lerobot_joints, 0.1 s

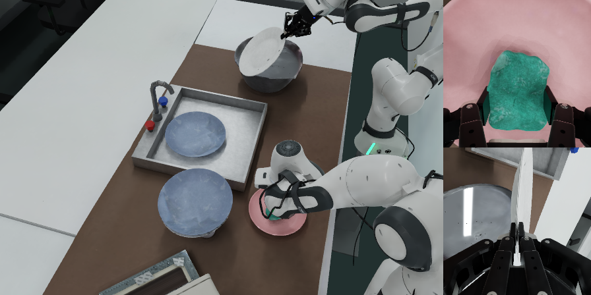R joints 27 -58 -33 -151 -33 136 -91, 440 -467 329, 60 7 -80, 76 27 59, 6. L joints -18 -6 -31 -147 -7 143 -92, 310 98 24, -3 -2 -100, 78 -62 -1, 56. Camera 301 799 1192, 19 -60 -77, -96 -29 0
{"right_j1.pos": 26.6, "right_j2.pos": -57.6, "right_j3.pos": -32.6, "right_j4.pos": -151.3, "right_j5.pos": -32.6, "right_j6.pos": 136.1, "right_j7.pos": -91.4, "right_grip.pos": 7, "left_j1.pos": -18.1, "left_j2.pos": -6.0, "left_j3.pos": -31.3, "left_j4.pos": -147.4, "left_j5.pos": -6.9, "left_j6.pos": 142.6, "left_j7.pos": -91.6, "left_grip.pos": 64}

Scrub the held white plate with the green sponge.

{"right_j1.pos": 22.0, "right_j2.pos": -56.1, "right_j3.pos": -32.5, "right_j4.pos": -150.7, "right_j5.pos": -33.1, "right_j6.pos": 134.1, "right_j7.pos": -87.0, "right_grip.pos": 0, "left_j1.pos": -17.7, "left_j2.pos": -4.8, "left_j3.pos": -32.0, "left_j4.pos": -147.4, "left_j5.pos": -3.2, "left_j6.pos": 143.9, "left_j7.pos": -95.0, "left_grip.pos": 19}
